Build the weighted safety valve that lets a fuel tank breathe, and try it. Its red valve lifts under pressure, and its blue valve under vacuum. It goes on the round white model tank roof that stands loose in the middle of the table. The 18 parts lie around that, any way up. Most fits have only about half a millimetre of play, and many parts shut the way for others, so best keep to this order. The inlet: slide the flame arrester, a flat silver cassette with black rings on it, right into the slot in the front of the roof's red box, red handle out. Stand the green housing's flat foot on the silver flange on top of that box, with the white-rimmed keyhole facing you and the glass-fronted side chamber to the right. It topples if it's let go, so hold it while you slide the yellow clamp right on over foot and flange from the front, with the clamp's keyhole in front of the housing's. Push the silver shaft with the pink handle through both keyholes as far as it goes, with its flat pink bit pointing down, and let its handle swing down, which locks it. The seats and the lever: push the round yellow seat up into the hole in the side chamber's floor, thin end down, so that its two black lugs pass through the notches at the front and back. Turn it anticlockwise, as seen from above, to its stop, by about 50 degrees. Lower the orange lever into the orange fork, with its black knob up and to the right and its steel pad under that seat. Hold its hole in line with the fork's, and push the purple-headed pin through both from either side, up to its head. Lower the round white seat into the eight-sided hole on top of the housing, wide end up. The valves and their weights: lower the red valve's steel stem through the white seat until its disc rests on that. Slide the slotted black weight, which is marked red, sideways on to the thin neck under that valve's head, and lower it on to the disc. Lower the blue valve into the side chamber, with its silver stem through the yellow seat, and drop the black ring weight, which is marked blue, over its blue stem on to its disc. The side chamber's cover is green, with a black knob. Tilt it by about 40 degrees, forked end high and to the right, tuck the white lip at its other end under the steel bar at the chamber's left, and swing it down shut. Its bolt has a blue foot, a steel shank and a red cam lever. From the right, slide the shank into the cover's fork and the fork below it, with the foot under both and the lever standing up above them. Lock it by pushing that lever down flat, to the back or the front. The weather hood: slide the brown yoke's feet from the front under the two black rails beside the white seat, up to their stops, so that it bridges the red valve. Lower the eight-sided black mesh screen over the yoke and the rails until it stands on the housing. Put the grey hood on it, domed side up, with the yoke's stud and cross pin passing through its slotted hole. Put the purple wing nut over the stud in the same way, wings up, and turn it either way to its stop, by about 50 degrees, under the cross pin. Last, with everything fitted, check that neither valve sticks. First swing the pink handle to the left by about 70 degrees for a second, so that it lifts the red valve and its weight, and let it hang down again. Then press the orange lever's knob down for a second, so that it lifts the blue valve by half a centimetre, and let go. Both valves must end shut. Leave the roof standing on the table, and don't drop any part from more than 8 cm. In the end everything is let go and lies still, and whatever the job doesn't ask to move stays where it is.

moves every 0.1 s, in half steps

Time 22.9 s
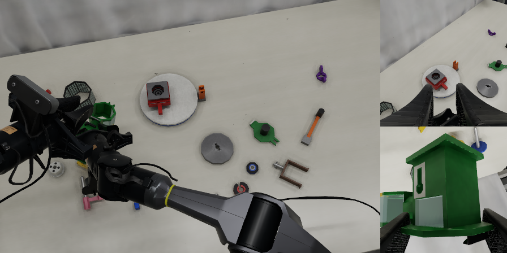C565 R439709341454561564411468467067 L454662337551551569581499441022

R428506391506462497490
R431518380505460495490
R433526370505458493490
R437530364505458493490
R442528361505458493490
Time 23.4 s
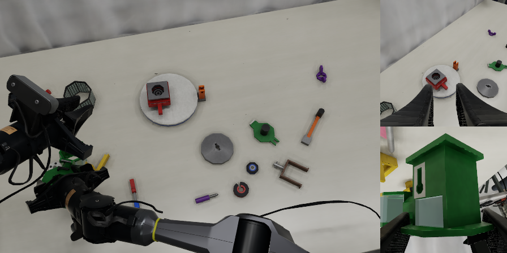C565 R427716316443564551421473445067 L454662337551551569581499441022

R448528358505458495490
R453528356507458495490
R461530356507458495490
R465530354506458497490
R476534392504468499490
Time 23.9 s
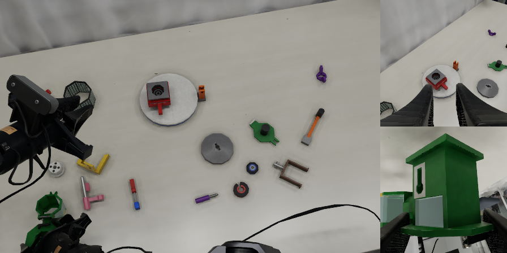C565 R421725288436568536436478426067 L454662337551551569581499441022

R481538431504478501490
R488528470504488503490
R492518497504494503490
R494500501503496504490
R492490501503494504490
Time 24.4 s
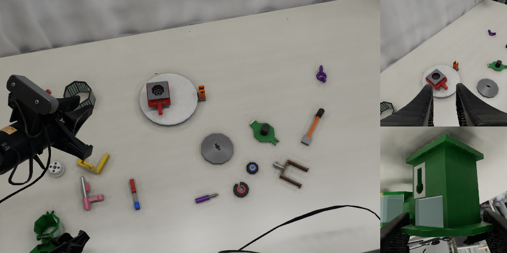C565 R420732281435569532440479423067 L454662337551551569581499441022

R492486501503496504490
R492486501503496504490
R492486501503496504490
R492486501503496504490
R494488501503496504490
R496488501
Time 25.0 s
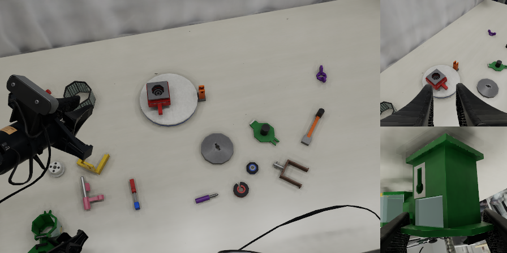C565 R419731281433567532442479421067 L454662337551551569581499441022

R498492500
R500494500
R500494500
R500496500
R500496500
R500496500
R500496500
R500494500
hold
